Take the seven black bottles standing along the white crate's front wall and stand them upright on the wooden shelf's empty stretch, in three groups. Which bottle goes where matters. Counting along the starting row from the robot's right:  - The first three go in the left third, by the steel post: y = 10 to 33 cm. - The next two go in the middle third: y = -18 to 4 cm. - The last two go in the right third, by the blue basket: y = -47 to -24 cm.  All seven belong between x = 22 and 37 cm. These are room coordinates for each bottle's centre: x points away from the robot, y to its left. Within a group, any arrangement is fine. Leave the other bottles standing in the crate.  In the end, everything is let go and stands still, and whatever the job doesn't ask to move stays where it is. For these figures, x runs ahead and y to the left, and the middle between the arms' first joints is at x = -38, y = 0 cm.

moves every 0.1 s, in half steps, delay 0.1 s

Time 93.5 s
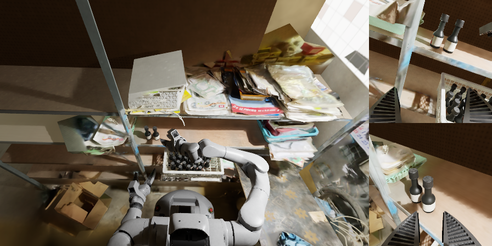C552 R477740406451560563579501561043e595713340 L446769364502539592595472510118e458725200

R565502476498496498491e580464470
R561508473498494498500e577468464
R561510478500494500500
R561522476500492502500
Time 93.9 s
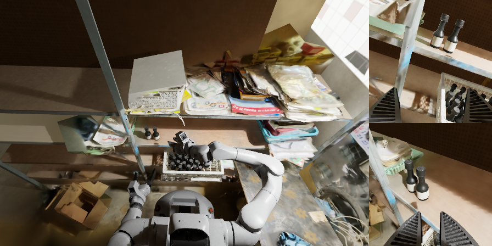C552 R487741401449562560577501564033e608707335 L446769364502539592595472510118e458725200

R561526478502492500500
R559536479
R560542481500498500500
R554540482
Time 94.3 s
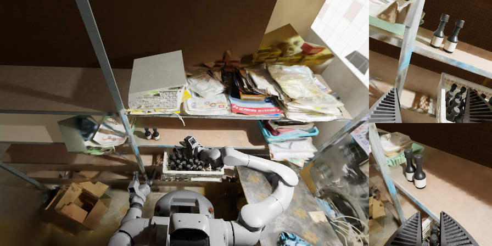C552 R498747396446561558573500568033e620708323 L446769364502539592595472510118e458725200

R552544486500504502500
R550548486501506504500
R546548485498508502500
R544556485498512502500
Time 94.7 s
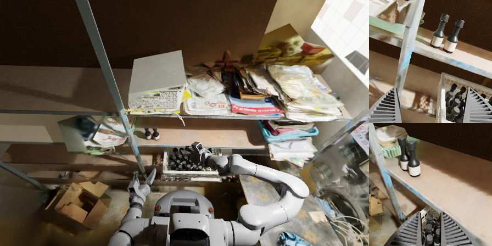C552 R508755394447560560575500566033e628710310 L446769364502539592595472510118e458725200

R543558487500514502500
R541558488500514500500
R539558490500518500500
R537562490498520502500
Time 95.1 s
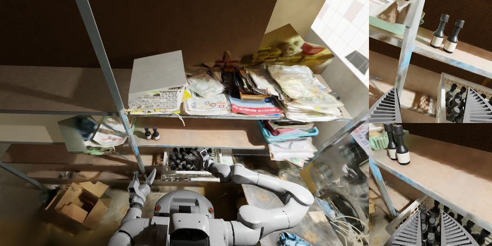C552 R516766392453559565581499559033e632713300 L446769364502539592595472510118e458725200

R533560489498518502500
R533560491498520502500
R533564491498524502500
R529560492498522500500e488546476
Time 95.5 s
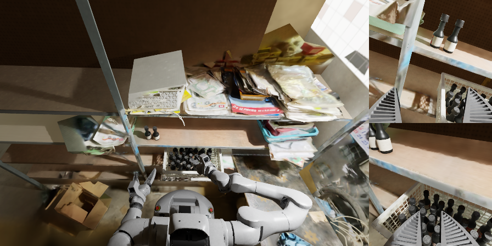C552 R524777391462559572588500547033e632718294 L446769364502539592595472510118e458725200

R527562492498522500500e485552478
R530574487498524502500
R526568488496522503500
R527564490496524503500
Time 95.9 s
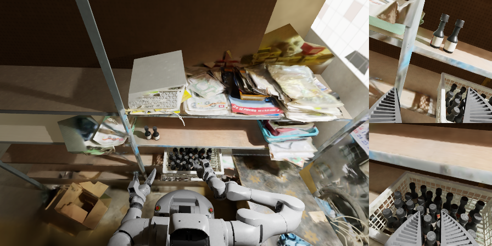C552 R530789390474559577595500532033e629727289 L446769364502539592595472510118e458725200

R526560496500526502500
R521560493498522502500
R512548484496514501500
R509560468492512499500e441582416
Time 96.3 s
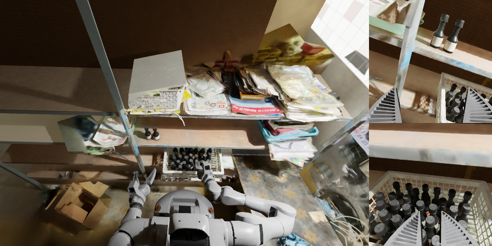C552 R536796393486556581599500517033e623739283 L446769364502539592595472510118e458725200

R508560471492512501500
R509554476492512501500
R511534490496510501500
R506530489498508500500
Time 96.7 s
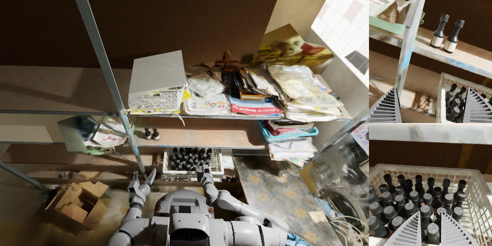C552 R538805390492559581600500509033e614751272 L446769364502539592595472510118e458725200

R508518497500506500500
R508514499
R510510500500506500500e474518474
R509508503500506502500e465522467
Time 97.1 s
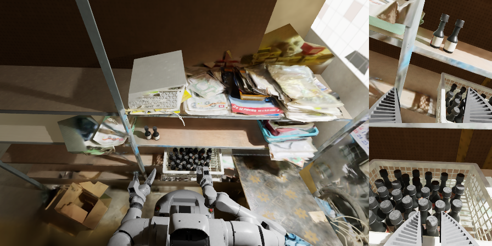C552 R540808389496559581600500506033e610754268 L446769364502539592595472510118e458725200

R499518492496504503500
R501516494
R504506499e481510483
R504502501e483510484
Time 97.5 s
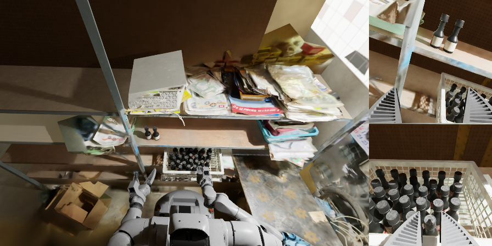C552 R540810389497559580600501503033e606756264 L446769364502539592595472510118e458725200

R499506496
hold
hold
hold
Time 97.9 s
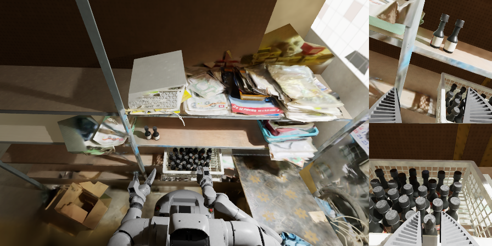C552 R540810388497560580600501503033e604757262 L446769364502539592595472510118e458725200

hold
hold
R497518509
R493536517
R491540520e458522488
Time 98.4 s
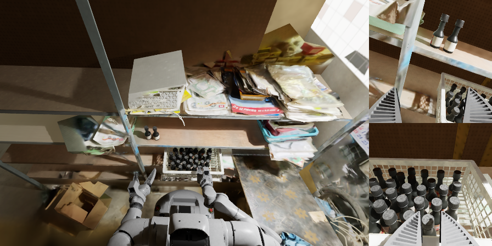C552 R541813390497560580600500503033e603758262 L446769364502539592595472510118e458725200

R493534523e453522485
R493536507
R497526507
R499512506
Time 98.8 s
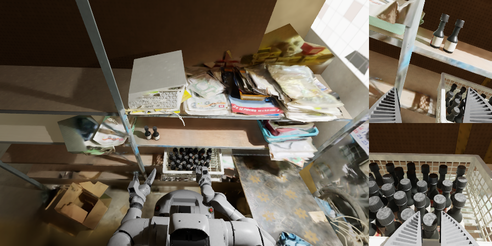C552 R540820393497560580600500503033e596761260 L446769364502539592595472510118e458725200

R497504505e474510486
R494500503502500500483e475508484
R495508495500502500483
R495506495500500500489
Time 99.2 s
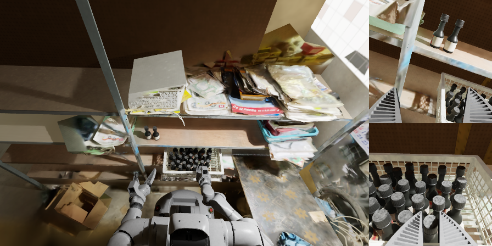C552 R540820395498559581600500503026e593762259 L446769364502539592595472510118e458725200

R495504495498500502490
R495504495498500502491
R495504495498500500491
R497490494
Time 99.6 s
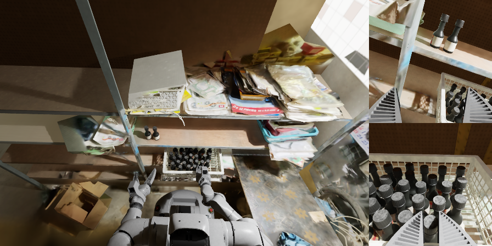C552 R540820395498558581600500502025e593762259 L446769364502539592595472510118e458725200

R499476494
R502438500500490500490
R507408503502482500490e531488503
R505388503502470500490e548478511
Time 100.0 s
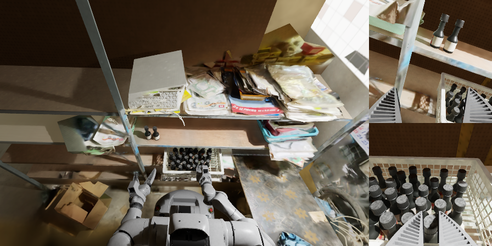C552 R540812394494559580600501507025e596761260 L446769364502539592595472510118e458725200

R497388494500464500490
R499388496502464498490
R500394498501464496490
R502434502503480495490
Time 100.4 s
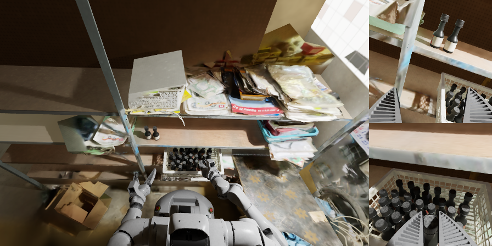C552 R540791393475560576595502530025e607755265 L446769364502539592595472510118e458725200

R503476504504494497490
R500494502
R503494504
R505492507
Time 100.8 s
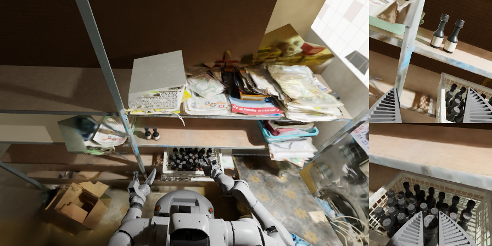C552 R539786392471560575593501536025e612752268 L446769364502539592595472510118e458725200

R503492508
R503494506
R501496504
R501496504
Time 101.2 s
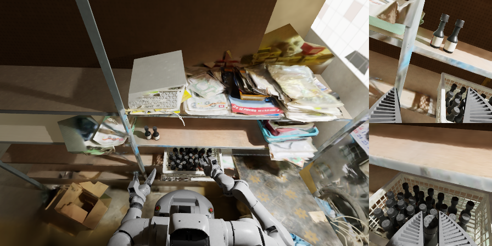C552 R540785393471559575594501535025e612752268 L446769364502539592595472510118e458725200

hold
hold
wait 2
R480480499500490500490
R459460498500482500490
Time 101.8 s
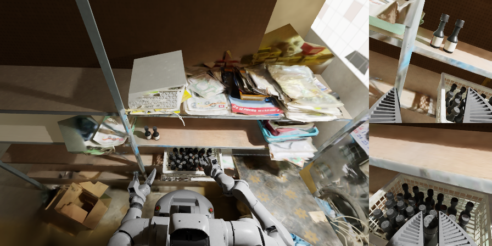C552 R539784393470559575593501536025e612752270 L446769364502539592595472510118e458725200

R439436501502474500490
R428422503504470499490
R422418504504472499490
R424418506504476499490
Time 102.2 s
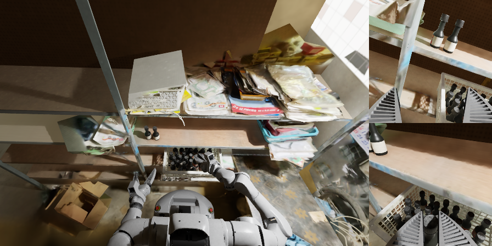C552 R527773393457558569585501552025e613750282 L446769364502539592595472510118e458725200

R425414511506484501490e495470598
R423414512509488503490e494464594
R428410521509492503490
R424412520507492503490
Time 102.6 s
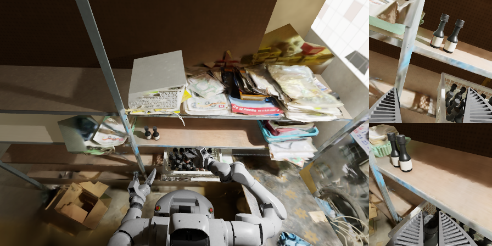C552 R511758393449556565579501562025e610745301 L446769364502539592595472510118e458725200

R418414521507486503490e474454595
R416418521507484503490e481440590
R420418534507486503490
R417424537507486503490
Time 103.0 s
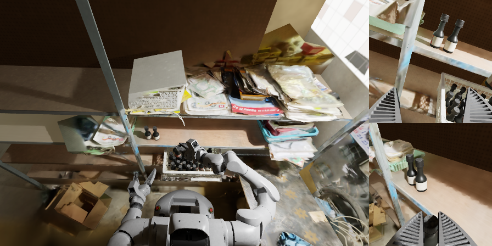C552 R495744397442554561573501568025e604737319 L446769364502539592595472510118e458725200

R425446538504492501490e458452567
R436464544e466454554
R455466547
R461482550502508502490
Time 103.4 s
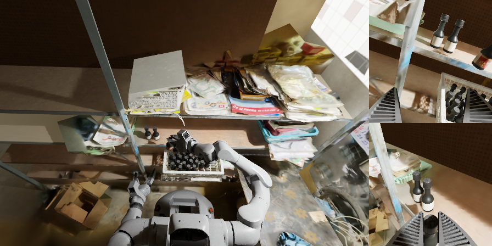C552 R482735405439552560570500571025e595729331 L446769364502539592595472510118e458725200

R466500554500514502490
R468504553500514502490e463492520
R480502529500506502490e488488512
R490500528502506500490
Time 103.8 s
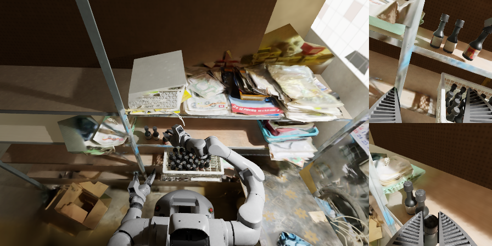C552 R475735415443552564575501566025e588728336 L446769364502539592595472510118e458725200

R492510529502506500490
R490510528500506500490
R489510520498504500490
R491508518500504500490
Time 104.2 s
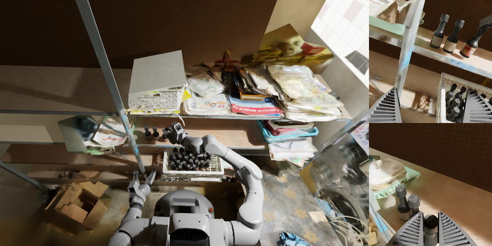C552 R474736421446551567578501563025e585727337 L446769364502539592595472510118e458725200

R494508515
R496508511500504500490e503488506
R495508509e503486508
R500500512
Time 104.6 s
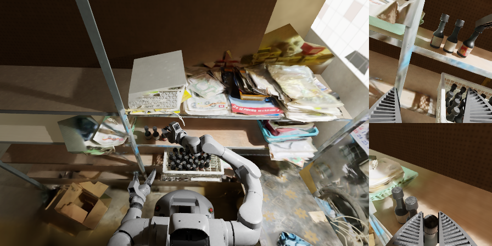C552 R473737423447551568579501561025e584726338 L446769364502539592595472510118e458725200

R497504509
R496508503
R496510499
R498508498500500498519
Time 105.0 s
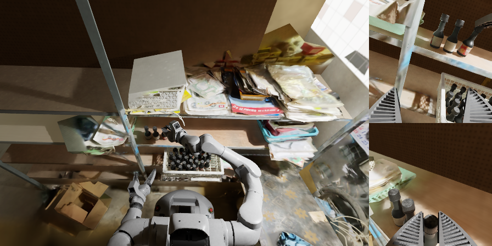C552 R473737425448551569580501560025e584726338 L446769364502539592595472510118e458725200

R498508498500500498519
R500506498500500500514
R499506496
R499506496
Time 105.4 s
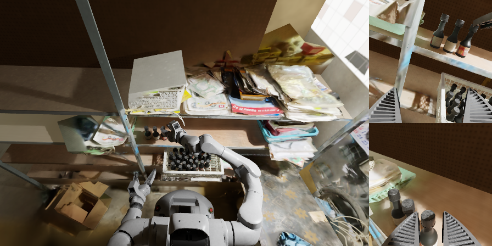C552 R473738425448551569580500560042e584726338 L446769364502539592595472510118e458725200

R500506498
R500506498
R500504498
hold
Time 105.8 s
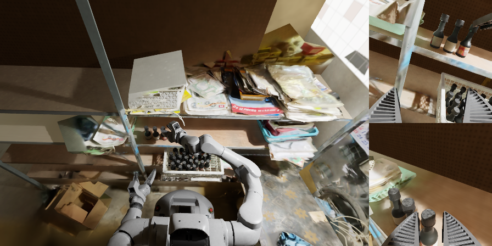C552 R473738425448551569580501560042e584726338 L446769364502539592595472510118e458725200

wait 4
R514498476
R531496449
R525496464
R521492462495496497500
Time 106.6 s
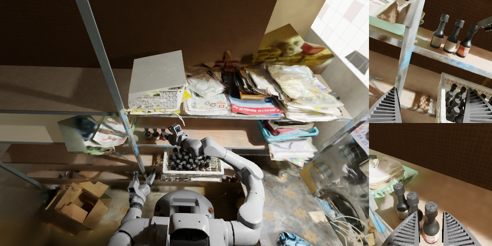C552 R475738419448551568579500561042e588727336 L446769364502539592595472510118e458725200

R522480446493490495500
R526474443495488493500e550450509
R532474447495484491500e558434509
R539464450495482491500
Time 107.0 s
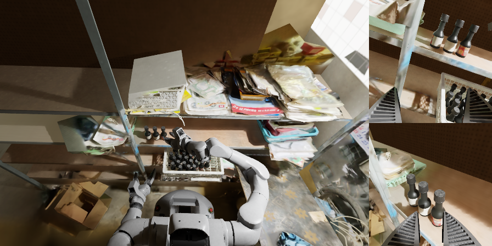C552 R479736407444556561575502567042e594722336 L446769364502539592595472510118e458725200

R539466454494484489500
R546478457495484491492e554438494
R556486459495484493492e564444480
R561494464497486490495
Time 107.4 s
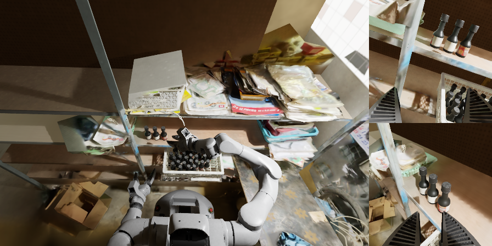C552 R488732396440563549565502576034e605711335 L446769364502539592595472510118e458725200

R563506474499488494500
R566520480499490496500
R568536483497494496500
R565544490e558504441
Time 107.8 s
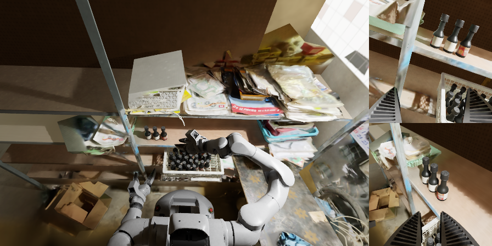C552 R498733392439565545559500581034e615708329 L446769364502539592595472510118e458725200

R564550494500502500500e558504430
R561546499
R555552502500508502500
R551558504500510502500
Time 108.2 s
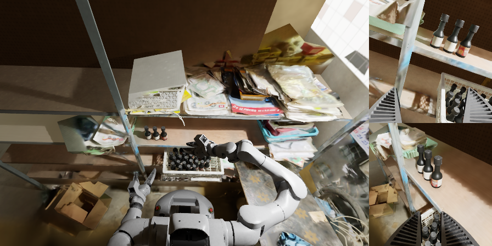C552 R510742391439564546560500580034e625710316 L446769364502539592595472510118e458725200

R547556503500510502500
R543560506500512502500
R540564508500516502500
R533562505500516502500e513524450
